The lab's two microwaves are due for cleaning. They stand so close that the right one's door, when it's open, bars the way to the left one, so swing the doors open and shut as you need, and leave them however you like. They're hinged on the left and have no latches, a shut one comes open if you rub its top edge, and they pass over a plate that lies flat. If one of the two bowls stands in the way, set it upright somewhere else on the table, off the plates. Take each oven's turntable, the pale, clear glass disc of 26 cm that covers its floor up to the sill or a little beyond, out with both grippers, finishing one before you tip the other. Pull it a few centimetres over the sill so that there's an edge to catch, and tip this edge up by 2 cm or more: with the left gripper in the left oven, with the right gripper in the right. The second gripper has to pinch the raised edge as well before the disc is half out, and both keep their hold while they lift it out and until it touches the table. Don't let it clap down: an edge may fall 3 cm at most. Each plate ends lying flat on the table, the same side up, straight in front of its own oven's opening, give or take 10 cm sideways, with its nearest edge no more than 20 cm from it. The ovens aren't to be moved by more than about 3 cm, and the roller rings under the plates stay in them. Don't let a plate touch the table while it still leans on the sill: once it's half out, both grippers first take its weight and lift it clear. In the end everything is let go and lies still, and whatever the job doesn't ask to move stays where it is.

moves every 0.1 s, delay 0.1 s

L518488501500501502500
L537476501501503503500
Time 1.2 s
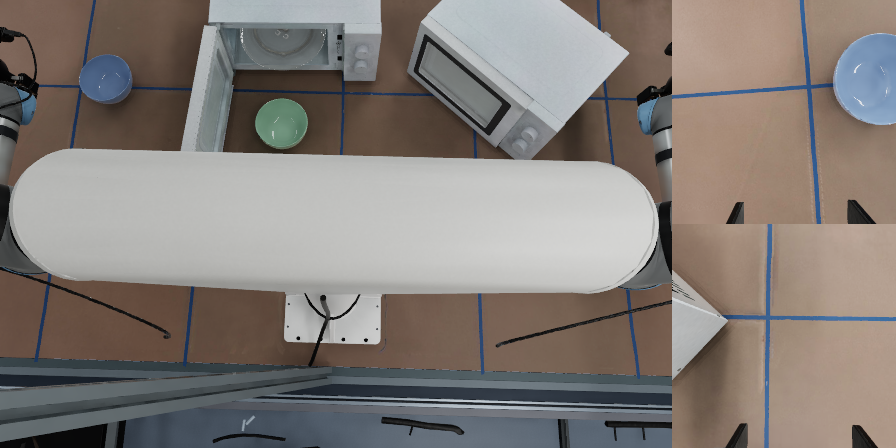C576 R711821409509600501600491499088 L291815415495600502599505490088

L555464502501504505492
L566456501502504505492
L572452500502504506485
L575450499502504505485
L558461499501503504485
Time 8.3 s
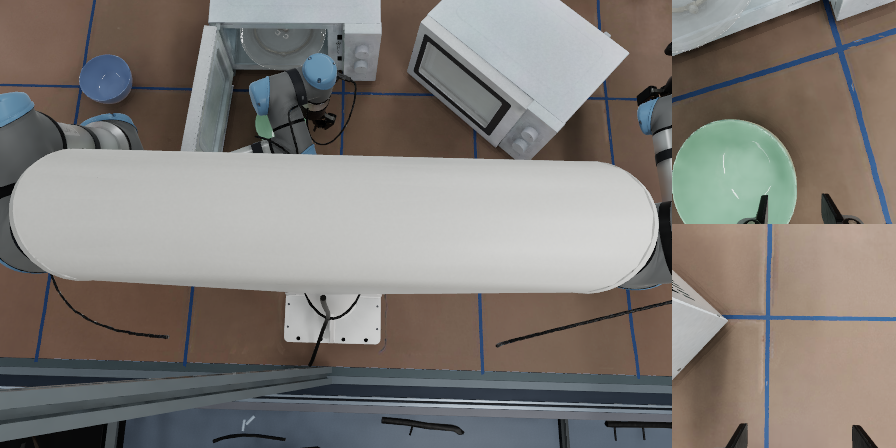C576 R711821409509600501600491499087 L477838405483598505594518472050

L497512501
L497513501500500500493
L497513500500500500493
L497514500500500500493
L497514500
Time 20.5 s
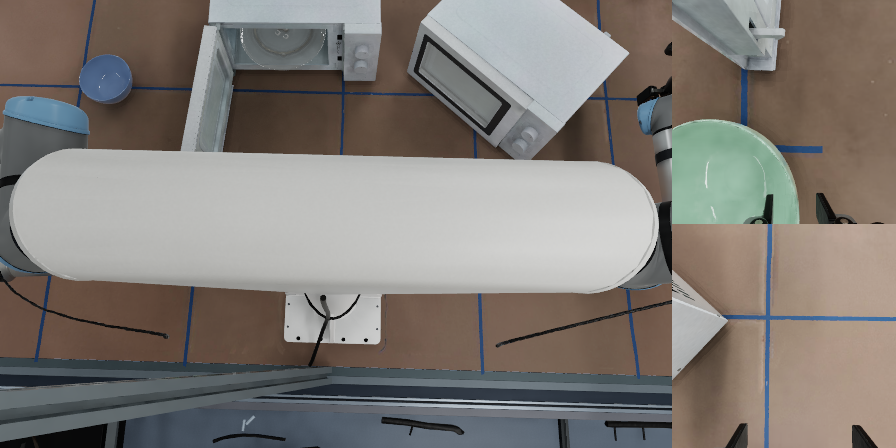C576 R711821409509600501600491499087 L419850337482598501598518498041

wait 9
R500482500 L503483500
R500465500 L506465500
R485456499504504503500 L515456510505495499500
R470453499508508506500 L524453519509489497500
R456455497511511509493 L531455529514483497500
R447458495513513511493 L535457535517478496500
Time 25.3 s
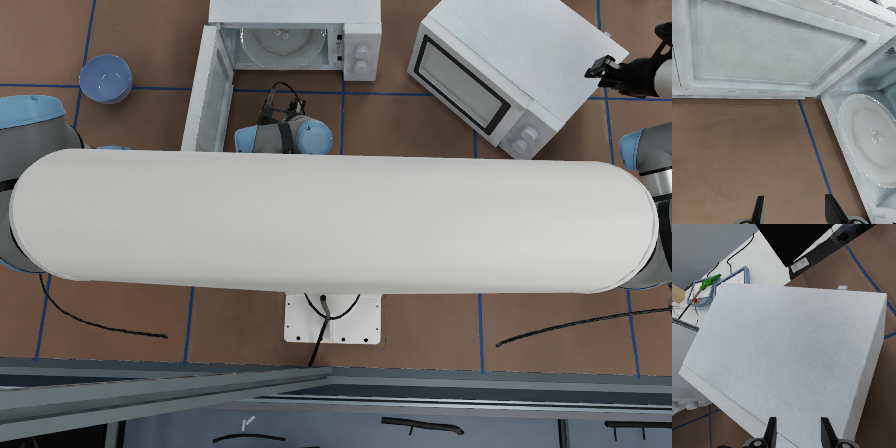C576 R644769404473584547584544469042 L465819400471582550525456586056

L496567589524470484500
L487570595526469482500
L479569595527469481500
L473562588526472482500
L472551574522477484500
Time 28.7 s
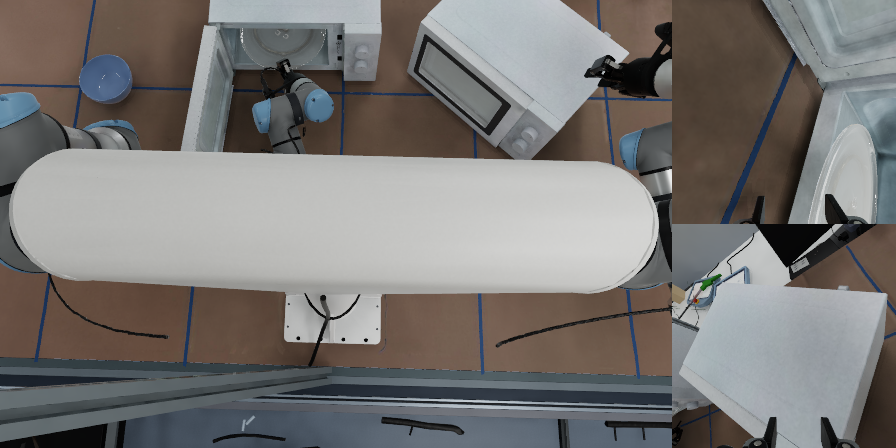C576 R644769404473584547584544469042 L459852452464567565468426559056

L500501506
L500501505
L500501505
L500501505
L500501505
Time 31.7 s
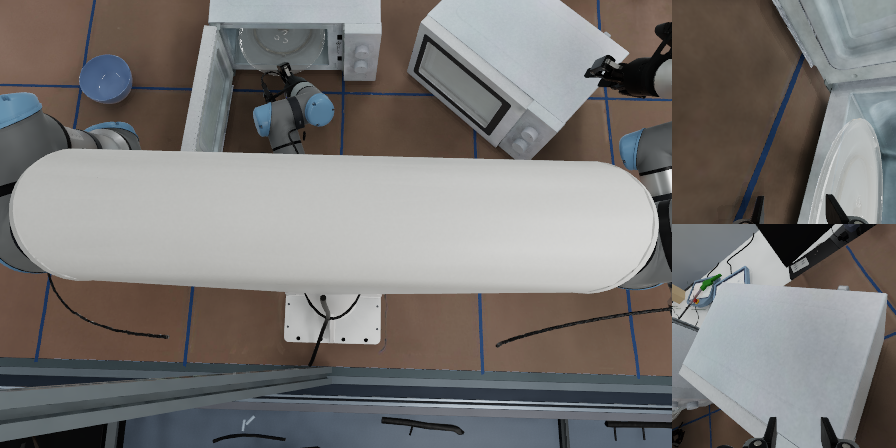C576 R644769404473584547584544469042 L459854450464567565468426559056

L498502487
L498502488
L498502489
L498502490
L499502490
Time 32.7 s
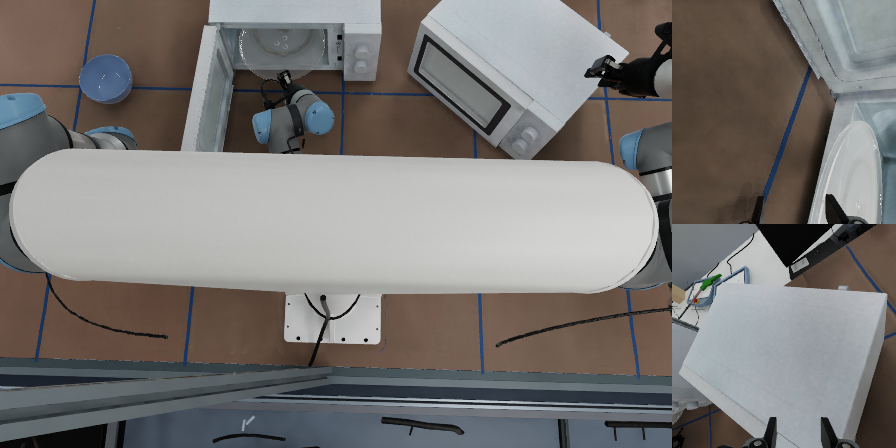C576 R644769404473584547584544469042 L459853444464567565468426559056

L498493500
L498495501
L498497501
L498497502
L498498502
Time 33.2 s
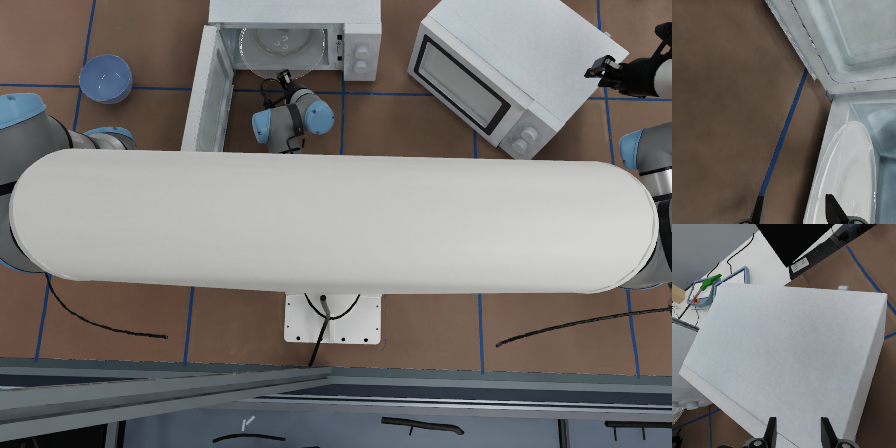C576 R644769404473584547584544469042 L459852444464567565468426559056

L498498502
hold
hold
hold
hold
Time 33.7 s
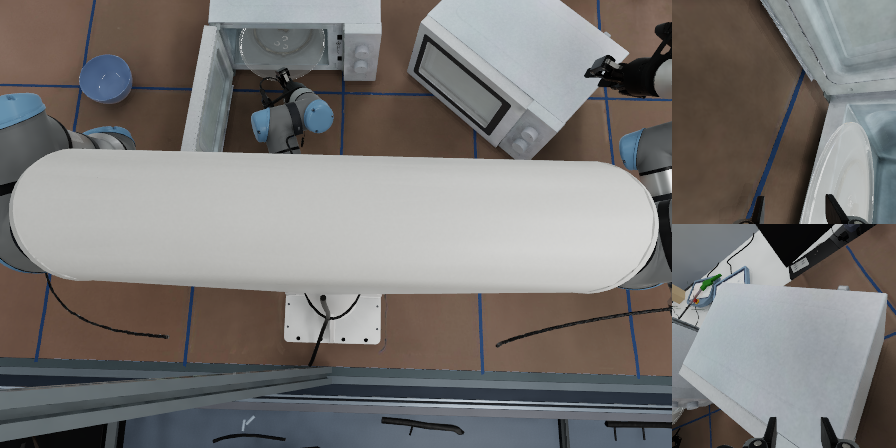C576 R644769404473584547584544469042 L458851445464567565468426559056

hold
R494501501502501503500 L500500503504500502500
R488502501505501506500 L500499507507500504500
R487503501505501507500 L499498508508500504500
R484503501507502509500 L501498510510501506500
R482504500508503510500 L501497513511501506500
R484503500507503509500 L501497511510501506500
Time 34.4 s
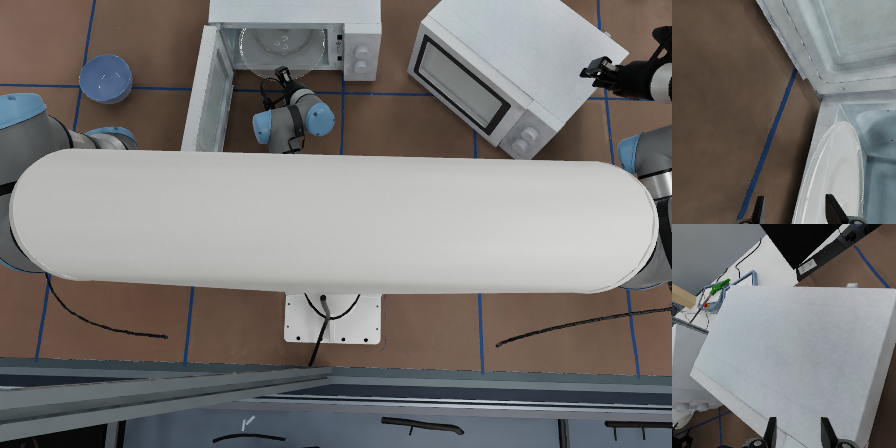C576 R641770404469580552581551471042 L458850447461560570471420553056

R482503500508503510500 L501496513511501507495
R481503500509504510500 L501495514512500507495
R484503500508503509500 L501496511510500506495
R482503500508504510500 L500495510512500508479
R481503499509505510500 L499494508514501510483
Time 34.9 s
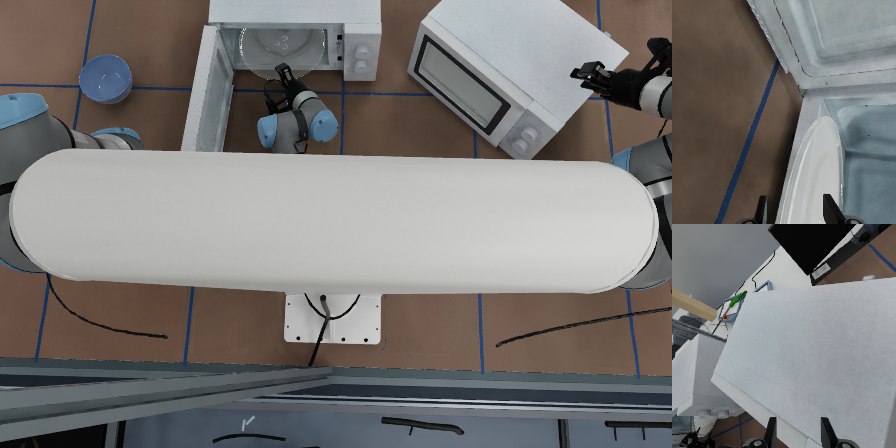C576 R636771405464572559576560473042 L457849451458550576476414544051

R485502499507504508500 L499495506512501509484
R483502499508505509500 L500493504511501510478
R482502499509505510500 L501491503511501510489
R480502499510506512500 L502489501510501510488
R478502498511507513500 L502487500509501510488
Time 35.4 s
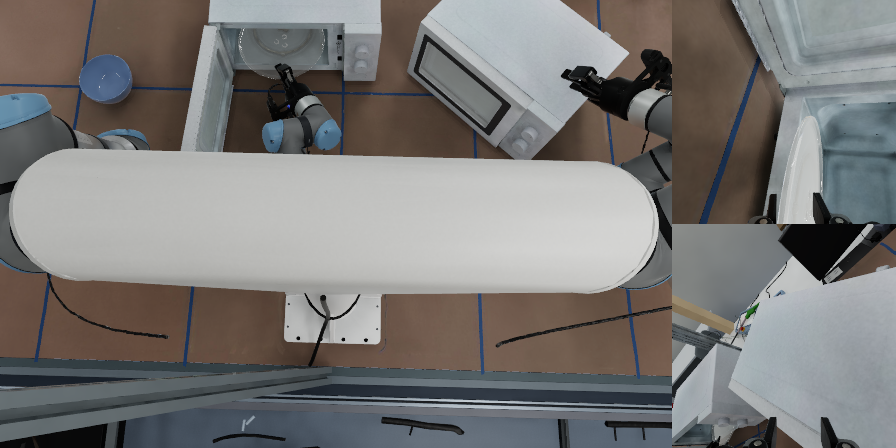C576 R630771405460563567568569476042 L456847453454536581485407533033

R478502498511508513500 L502486500508501510486
R478502497511508513500 L503486499507501509488
R478501497511508513500 L503485499505502508484
R477500496511508513500 L503485499504502508486
R478500496511509513500 L503484498503502507487
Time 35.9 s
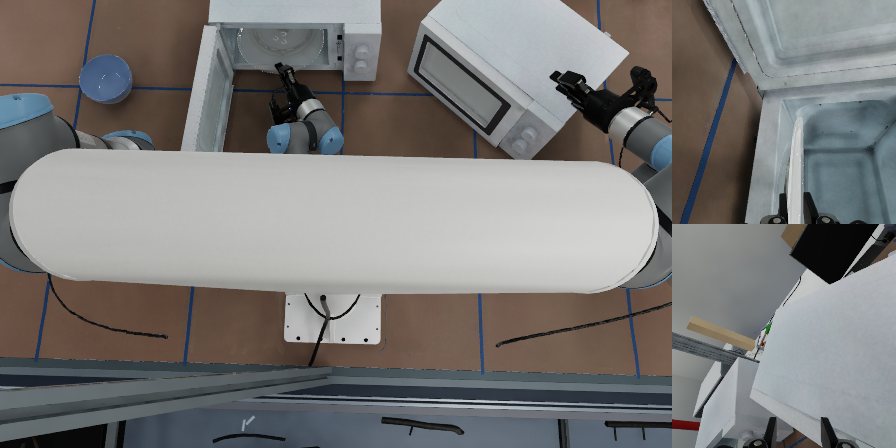C576 R623772404459548577556580480042 L456842454452524584495403525016

R478500495511509513500 L504482498502502506488
R479500495511510513500 L503482497501502504490
R480500495511510513500 L502482497500502503490
R480500495511510513500 L500482495499503501490
R481500495510511513500 L498481494497504499490
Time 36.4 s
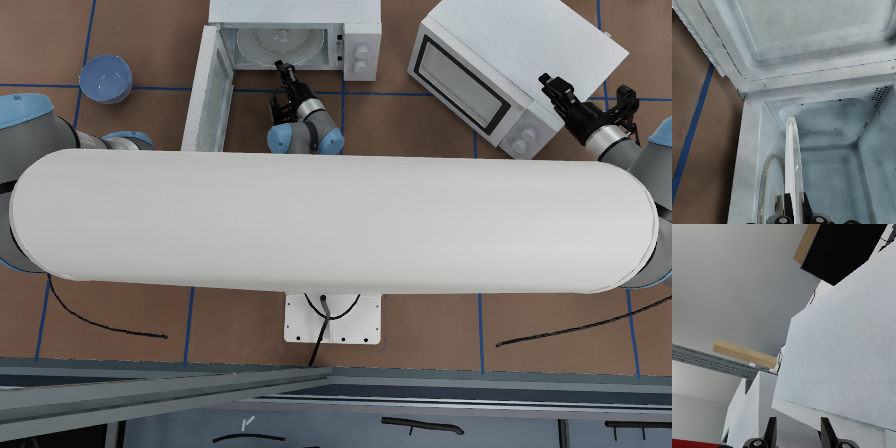C576 R616772403461533586544589486042 L456837453452521586500403524010

R486500495508508510500 L499485494498504499490
R488501496507508509500 L497486493497505497490
R488501496506507508500 L497487493496505496490
R489501496506507507500 L496488493496506496490
R489501496506507507500 L496488493495506495490
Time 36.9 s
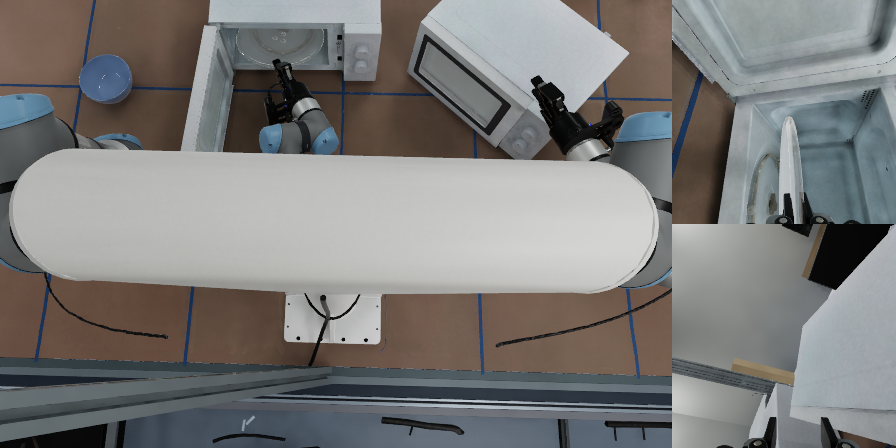C576 R612772402466523591534593490042 L455833452456524587500404527010

R490501496506507507500 L496489493496506495490
R490501497505506507500 L495489494496505495490
R491501497505506506500 L496490495496505495490
R493501498503504504500 L496490496497505494490
R496501499502503503500 L496491497497504494490
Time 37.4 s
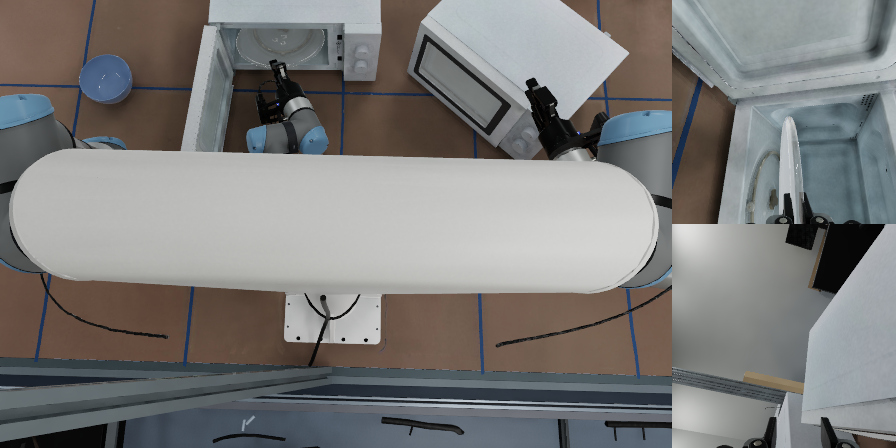C576 R609772401471514595526596494042 L454830449463531588497405532010

R498501499 L496492498497504494490
L496492498497504495490
L497493498498504495490
L497493498498503495490
L498494499498503496490
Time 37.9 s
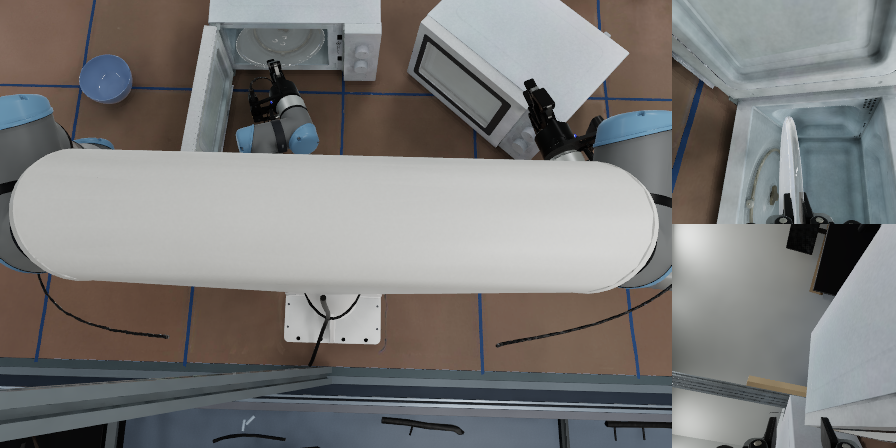C576 R608772401472513595525597494042 L452828448468536588493407535010

L498494499499502496490
L498495500499502497490
L498495500499502497490
L498495500499502497490
L499495500499502497490
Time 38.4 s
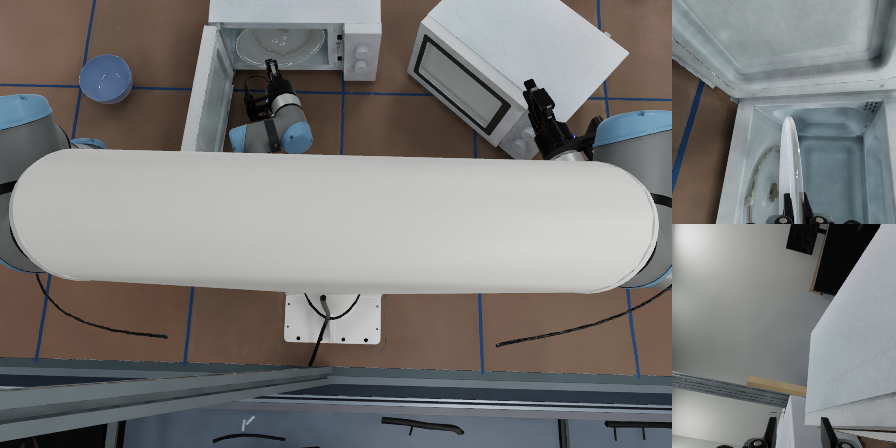C576 R608773401472513595525597494042 L452827448471538588491408537010

L499495500499502496490
L499495500499502496490
L498496499499502496490
L498496499499502496490
L498496499499502497490
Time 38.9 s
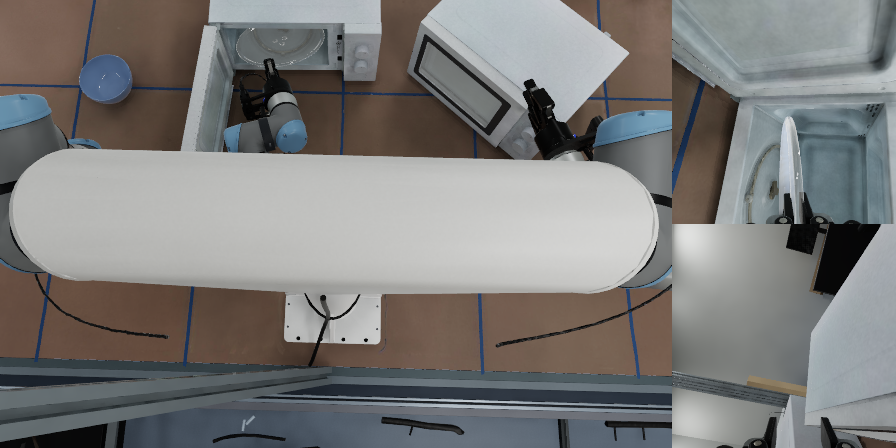C576 R608773401472513595525597494042 L451826448475541588488409539010

L498495500498502497490
L499496500499502497490
L500496500
L500497500
L501498500
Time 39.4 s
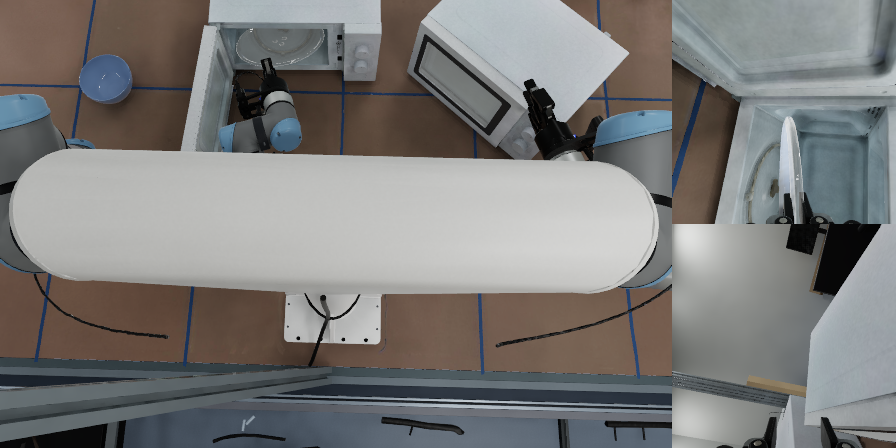C576 R608773401472513595525597494042 L450826448477543588487410541010

L501498501
hold
hold
hold
hold
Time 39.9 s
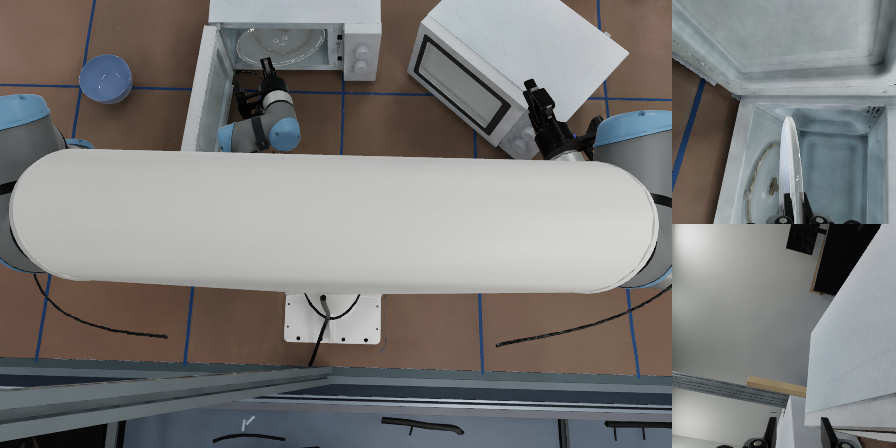C576 R608773401472513595525597494042 L450825448478543588486410541010

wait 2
R496503501
R488513503499499500500
R474528507498498501500
R457547512496497502500
R437564519494496502500
R416578525493495503500
R395588532491494504500
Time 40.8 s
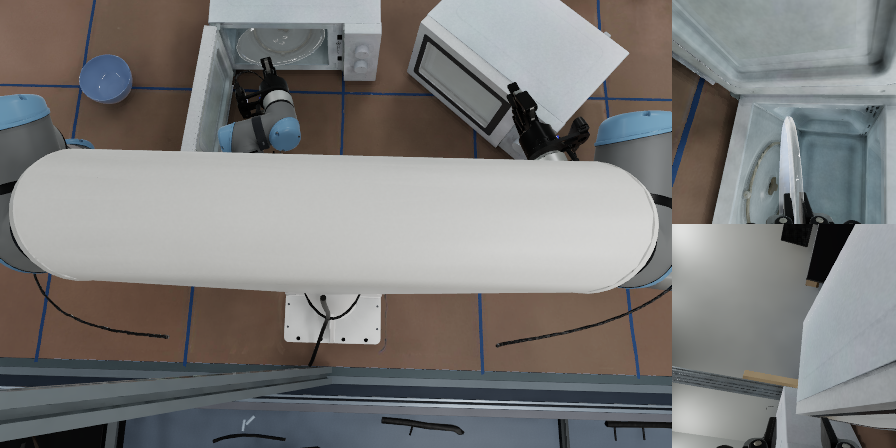C576 R599782404470515594524597492042 L450825448478543588486410540010

R413569527492495503500
R398571533491495503500
R383570539489495504500
R404555532491496503500
R385555539490496503500
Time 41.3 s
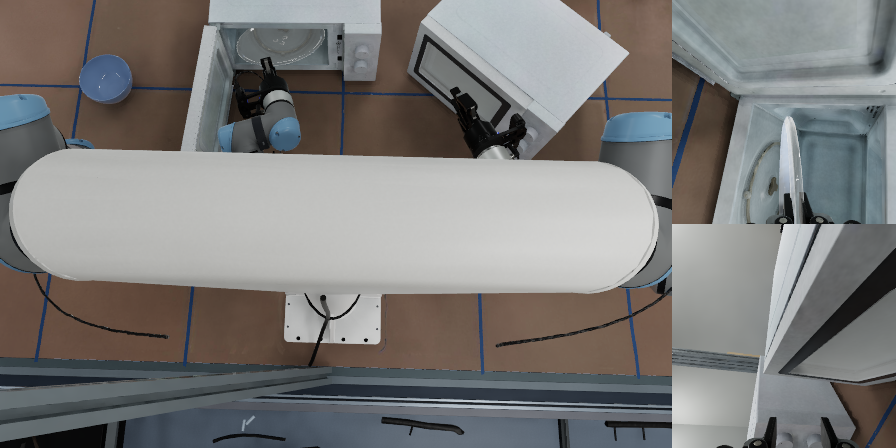C576 R570805413464522591521597484042 L450825448478543588486410540010

R370550544488496503500
R394538536491497503500
R379534542489497503500
R370526545488497503500
R396518536490498503500
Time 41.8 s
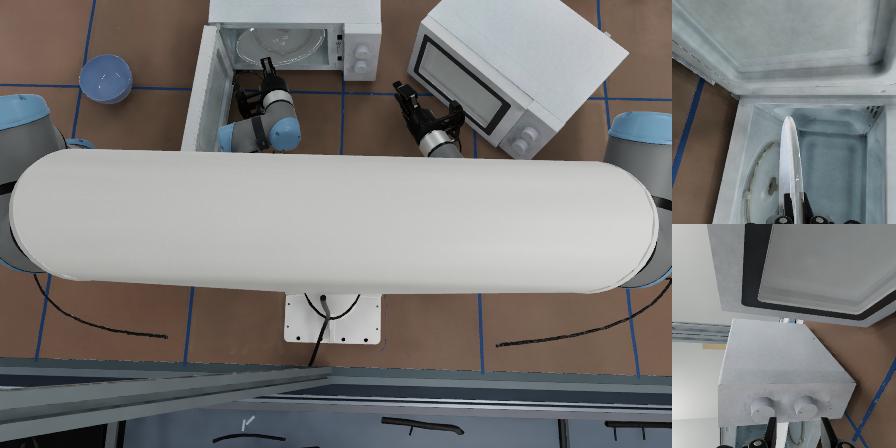C576 R536819426460531586518595475042 L450825448478543588486410540010

R387511539489498503500
R386503539489499503500
R384496540488499503500
R389490538489499502500
R405487532490500502500
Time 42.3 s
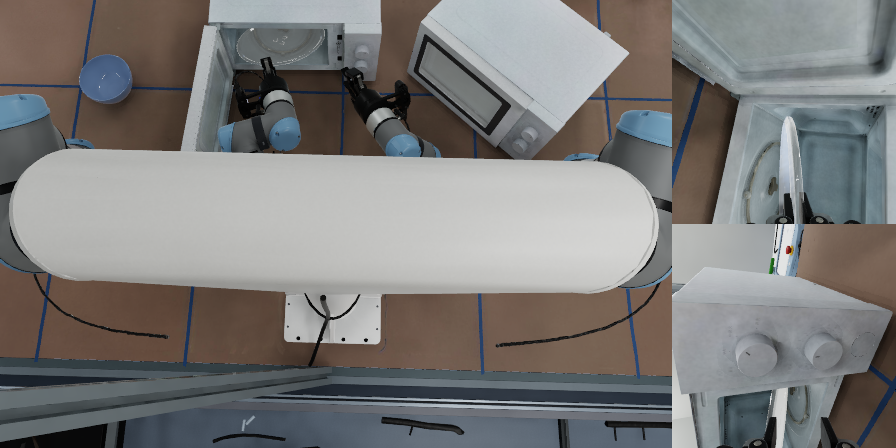C576 R498823439456540581515592463042 L450825448478543588486410540010

R429487524493500501500
R454490516495500501500
R473494510
R486496506
R494498504
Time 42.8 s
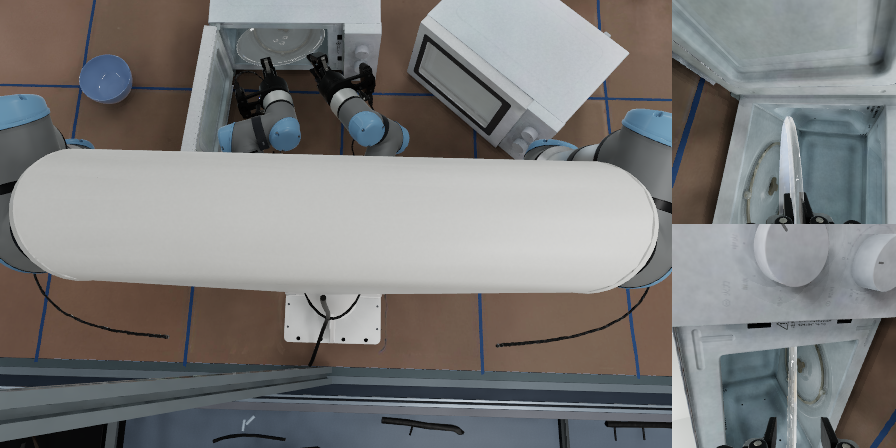C576 R481820445456544578514589458042 L450825448478543588486410540010

R497499503
R499499502
hold
hold
hold
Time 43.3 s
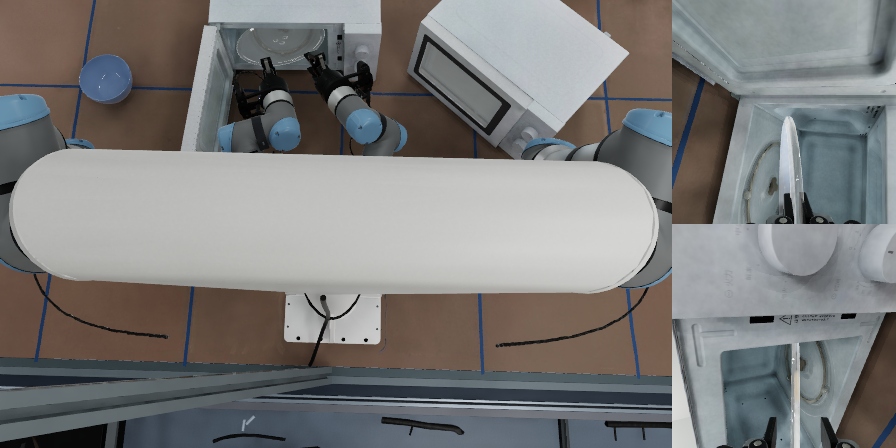C576 R480820446456544578514589457042 L450825448478543588486410540010

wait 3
R498503505
R495505510
R495505511
R493506514
R492507515
R492506514
R492507515500500500493
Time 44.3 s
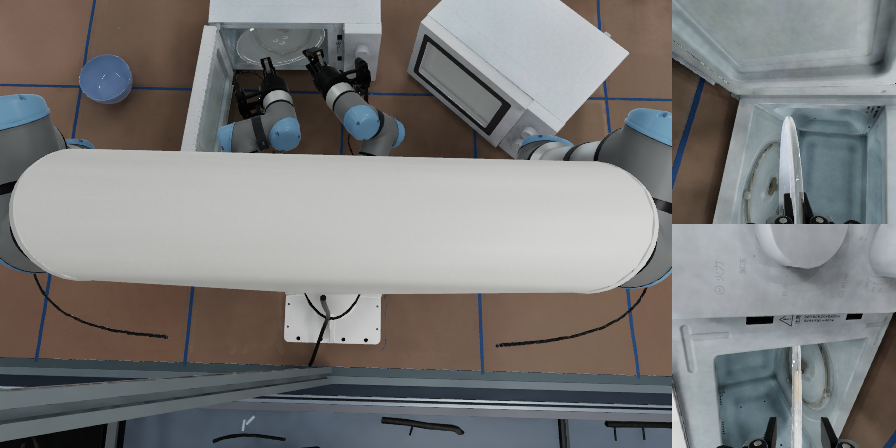C576 R479821449456544578514589457042 L450825448478543588486410540010

R492507515500500500493
R493506514500500500493
R493506513500500500486
R493506512500500500491
R493506511500500500493
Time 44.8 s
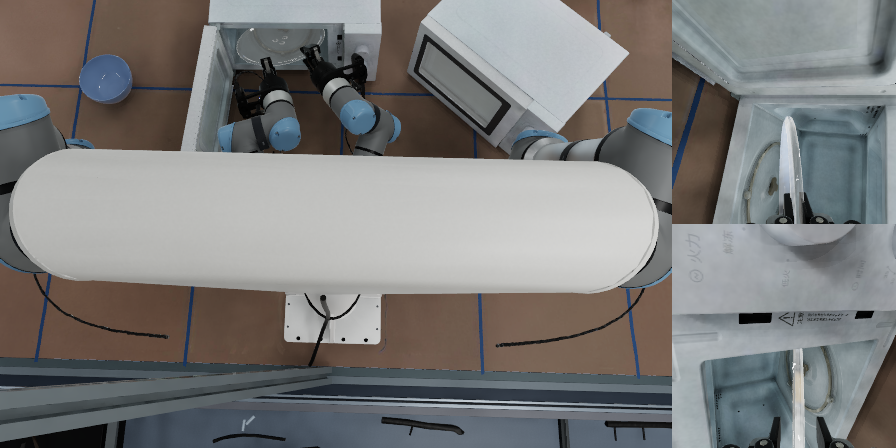C576 R477824454456544578514589457034 L450825448478543588486410540010

R494504508500500500465
R496503506500500500470
R497501503500500501472
R498500502500500501472
R499500501500500501483
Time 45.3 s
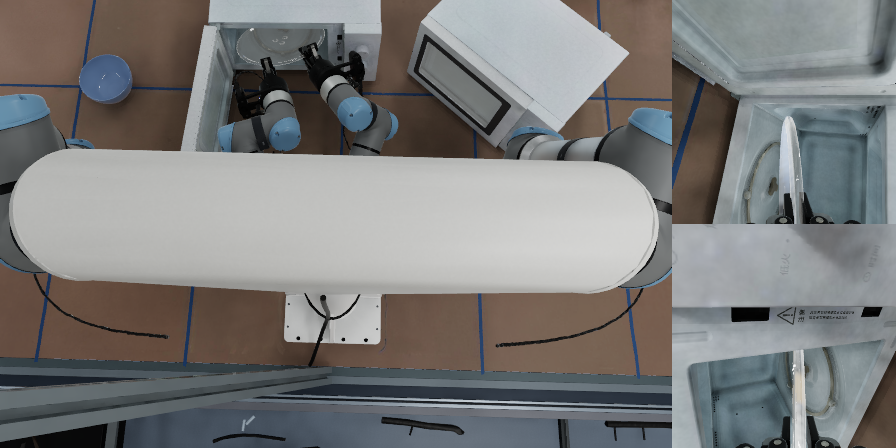C576 R475825456456544578514589457010 L450825448478543588486410540010

R499499500500500500490
R499495498500500500490 L500496497
R500491496500500500490 L500492495
R500487494 L500488493
R500485492 L500486492
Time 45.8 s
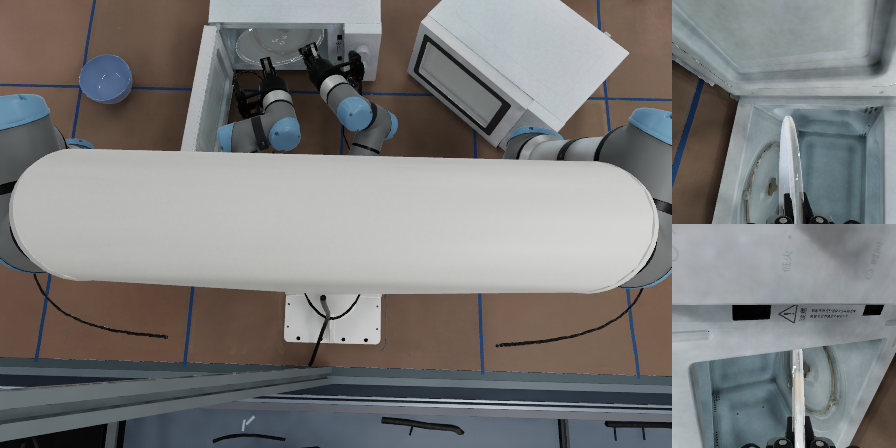C576 R475824456456544578514589457010 L450824447478542588486410540010

R501484491 L501485491
R500484490 L500484491
R500488492 L500488493
R500491494 L500492495
R500495496 L500496497
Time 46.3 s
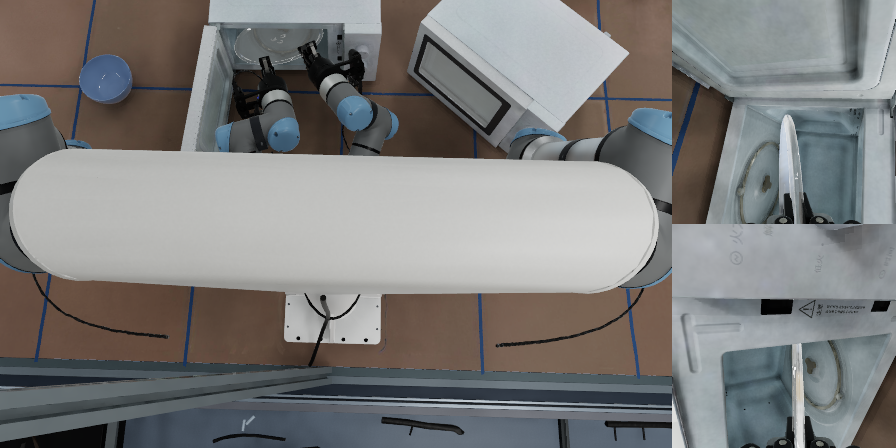C576 R475820454456544578514589457011 L450820445478542588486410540010

R501498497 L500498498
R501499497
R501500498
R501501498
hold
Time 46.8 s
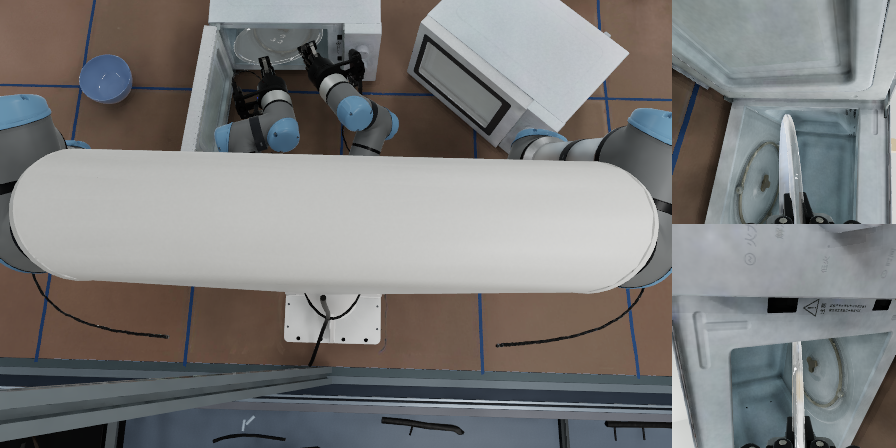C576 R475818453456544578514589457011 L450819445478543588486410540010

hold
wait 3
R500500494 L500501495
R500500489500499500490 L500501489500499501490
R500500484 L501500483
R500499485 L501499483
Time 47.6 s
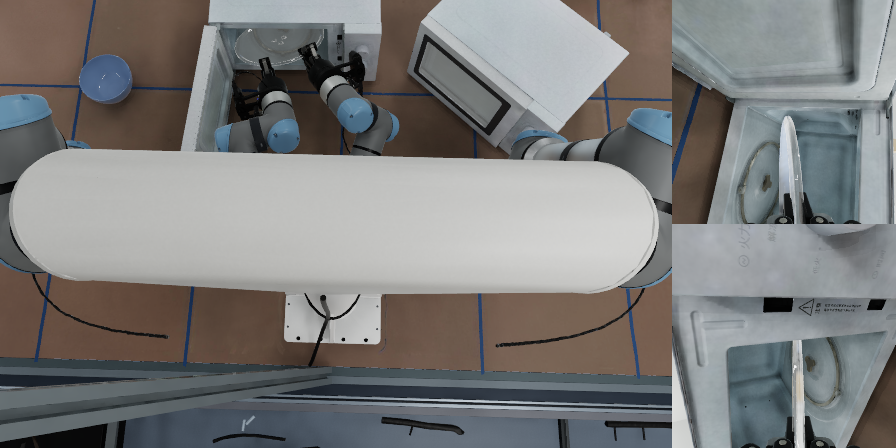C576 R475819451456544578514589457011 L450819443478543588486410540010

R501499483500498500490 L502499481500498500490
R501499482 L502499479
R501499480500498500490 L502500478
R501499483 L502499481
R501499483500498500490 L502499480500498500490
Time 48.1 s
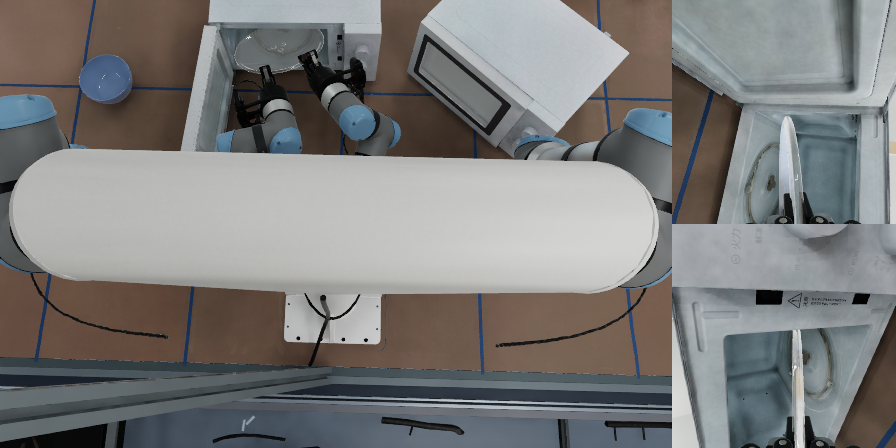C576 R475819446454544577514589457011 L451819438476543587485410540010

R501499482 L502499479
R501499480501498500490 L502499478
R501499483 L502499481
R501500483501498500490 L502499480500498500490
R501500482 L502499479
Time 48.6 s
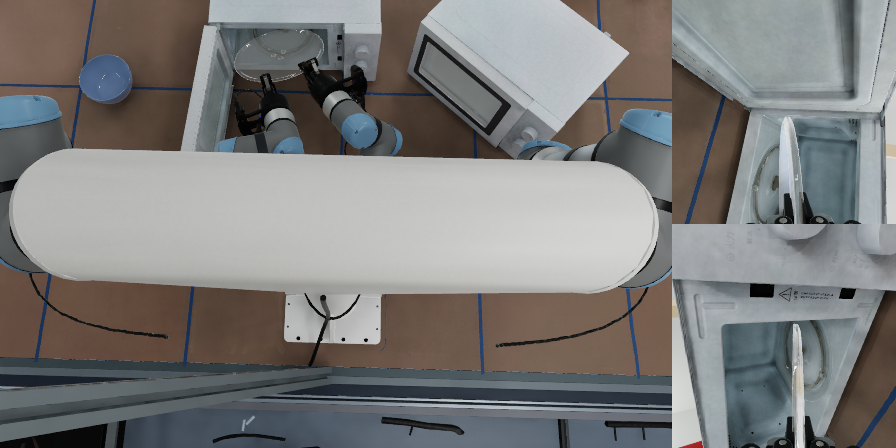C576 R476819440453544576515589458011 L451819431475543587485410540010

R501500481500498500490 L502499478
R501499484 L502499481500498500490
R501499483 L502499480
R501500482500498500490 L503500479
R501500480 L503500478500498500490
